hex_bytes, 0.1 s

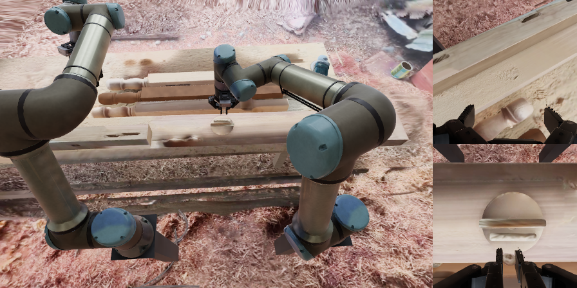R 16 880 649, -1 100 -1, -100 -1 -4, 18. L -544 762 711, -20 91 -37, -88 0 47, 88. Camera 1017, -2 88 48, 100 2 0

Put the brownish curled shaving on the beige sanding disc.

9B58BF7F78028047F8FFF80080080080080080000F
